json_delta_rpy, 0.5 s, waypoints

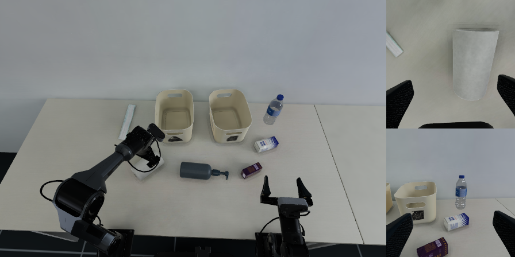R 189 -307 225, 100 -6 -3, -6 -100 2, 105. L 330 222 142, 20 21 -96, -62 -72 -30, 105. Camera -81 -6 952, 56 2 -83, 2 -100 -1

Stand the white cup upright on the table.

{"left": {"position": {"x": 0.0, "y": -8.6, "z": -68.0}, "rotation": {"roll": 7.6, "pitch": 9.9, "yaw": -0.7}}}
